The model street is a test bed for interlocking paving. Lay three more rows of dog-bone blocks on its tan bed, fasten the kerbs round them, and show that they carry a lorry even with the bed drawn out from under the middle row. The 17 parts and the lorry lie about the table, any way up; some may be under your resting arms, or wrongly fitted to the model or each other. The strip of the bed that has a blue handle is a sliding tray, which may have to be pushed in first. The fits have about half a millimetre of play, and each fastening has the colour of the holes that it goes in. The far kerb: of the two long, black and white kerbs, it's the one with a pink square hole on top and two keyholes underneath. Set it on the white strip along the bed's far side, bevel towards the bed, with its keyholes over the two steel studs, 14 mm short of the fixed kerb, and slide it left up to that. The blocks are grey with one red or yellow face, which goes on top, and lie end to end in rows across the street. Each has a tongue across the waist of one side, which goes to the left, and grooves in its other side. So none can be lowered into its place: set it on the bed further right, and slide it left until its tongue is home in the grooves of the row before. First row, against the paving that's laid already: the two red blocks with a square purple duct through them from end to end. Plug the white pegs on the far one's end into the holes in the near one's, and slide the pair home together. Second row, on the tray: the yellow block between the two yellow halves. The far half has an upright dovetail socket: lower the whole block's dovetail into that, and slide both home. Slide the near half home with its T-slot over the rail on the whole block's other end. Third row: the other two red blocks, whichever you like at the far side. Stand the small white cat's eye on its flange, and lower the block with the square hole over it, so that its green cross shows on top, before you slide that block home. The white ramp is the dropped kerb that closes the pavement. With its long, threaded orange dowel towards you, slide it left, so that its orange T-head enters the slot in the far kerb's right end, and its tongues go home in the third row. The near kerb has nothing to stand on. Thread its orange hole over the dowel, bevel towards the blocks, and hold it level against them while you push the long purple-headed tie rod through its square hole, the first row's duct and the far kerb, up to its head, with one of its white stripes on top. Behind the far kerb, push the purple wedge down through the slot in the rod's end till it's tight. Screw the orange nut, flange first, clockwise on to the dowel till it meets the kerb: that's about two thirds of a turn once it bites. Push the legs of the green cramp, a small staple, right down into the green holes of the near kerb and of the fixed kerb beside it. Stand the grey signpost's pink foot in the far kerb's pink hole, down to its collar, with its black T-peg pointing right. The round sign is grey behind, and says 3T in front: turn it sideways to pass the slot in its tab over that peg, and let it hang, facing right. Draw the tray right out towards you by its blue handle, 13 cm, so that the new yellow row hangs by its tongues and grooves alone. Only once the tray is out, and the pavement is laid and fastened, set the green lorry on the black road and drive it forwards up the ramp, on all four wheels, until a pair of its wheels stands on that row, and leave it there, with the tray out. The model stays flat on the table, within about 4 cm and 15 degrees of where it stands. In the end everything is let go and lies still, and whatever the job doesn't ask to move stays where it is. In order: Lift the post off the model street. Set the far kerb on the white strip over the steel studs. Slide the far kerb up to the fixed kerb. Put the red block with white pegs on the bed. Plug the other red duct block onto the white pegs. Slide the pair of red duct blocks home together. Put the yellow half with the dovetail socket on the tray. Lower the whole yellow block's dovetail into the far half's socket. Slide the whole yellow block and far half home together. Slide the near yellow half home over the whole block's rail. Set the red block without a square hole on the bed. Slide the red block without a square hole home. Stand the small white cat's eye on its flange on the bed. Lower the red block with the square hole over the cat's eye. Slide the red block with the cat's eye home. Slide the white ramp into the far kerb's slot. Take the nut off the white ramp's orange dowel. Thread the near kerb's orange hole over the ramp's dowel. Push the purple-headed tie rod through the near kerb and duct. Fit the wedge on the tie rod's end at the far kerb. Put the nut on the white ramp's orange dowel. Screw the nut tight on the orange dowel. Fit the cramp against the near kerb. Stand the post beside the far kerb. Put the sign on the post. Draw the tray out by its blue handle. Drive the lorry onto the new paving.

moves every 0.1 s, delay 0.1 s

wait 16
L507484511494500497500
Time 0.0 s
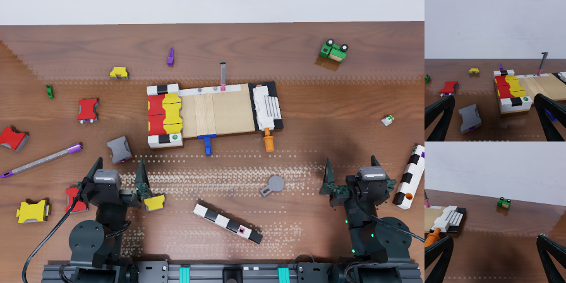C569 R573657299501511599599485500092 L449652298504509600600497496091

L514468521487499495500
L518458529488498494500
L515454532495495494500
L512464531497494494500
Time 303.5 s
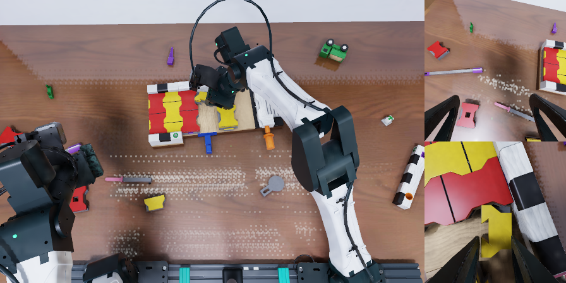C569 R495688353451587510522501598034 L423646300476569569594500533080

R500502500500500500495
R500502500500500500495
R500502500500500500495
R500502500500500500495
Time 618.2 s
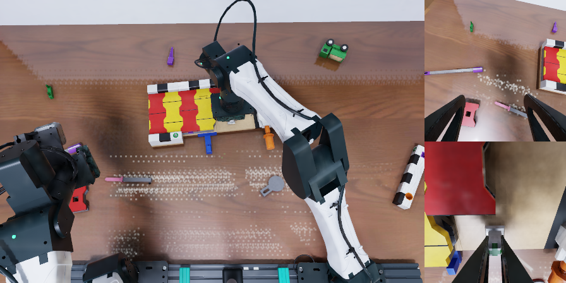C569 R510689336501600500599499510013 L423646299476569568594500533068

hold
R500501499499501500532 L492513497493500501517
R500501499499501500532 L484526494485499502517
R500500500500501500522 L486524494485500502508
R502485501 L485525492484501502500
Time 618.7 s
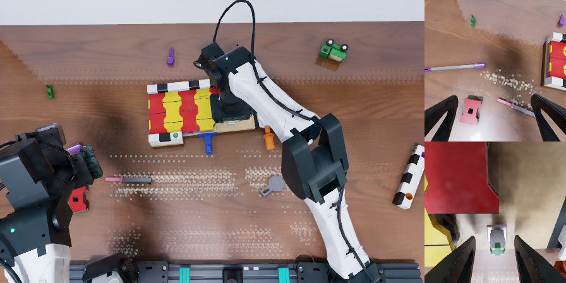C569 R510689335501600500599499510044 L422651299476575562594502533084

R504469502 L482523490484502502500
R502464505 L482520490485502502500
R498457513507501504500 L483519490485503501500
R501455511509501506500 L484518489485504501500
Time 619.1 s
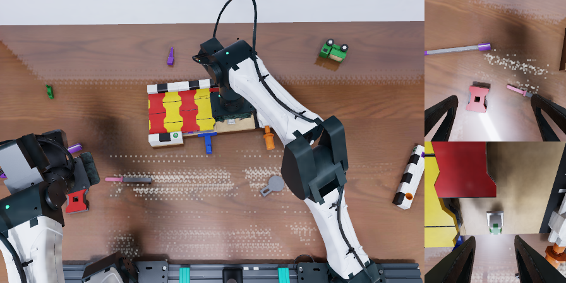C569 R510683334502600498599498510044 L417661295478586547595507531084

R502456510509501506500 L485516490486503501500
R513449510512502507500 L486516489487504500500
R524445512514503507500 L485515487487504499500
R534445511515504507500 L484516486486504498500
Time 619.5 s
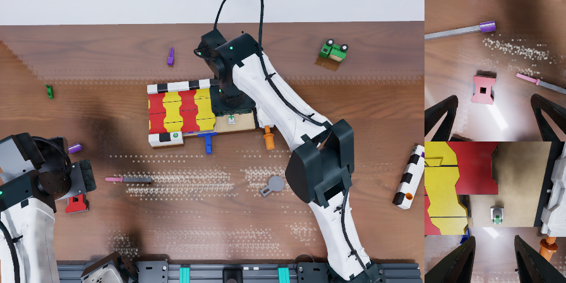C569 R510675335498600504599502510044 L414669291482593532596509528084

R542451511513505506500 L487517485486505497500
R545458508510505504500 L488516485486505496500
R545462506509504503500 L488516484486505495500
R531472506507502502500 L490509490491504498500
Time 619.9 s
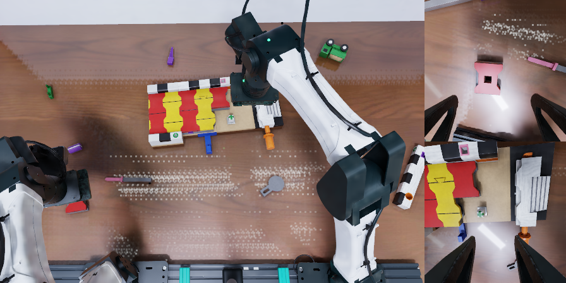C569 R521663337493598516600507504044 L411676285489598516597507523084

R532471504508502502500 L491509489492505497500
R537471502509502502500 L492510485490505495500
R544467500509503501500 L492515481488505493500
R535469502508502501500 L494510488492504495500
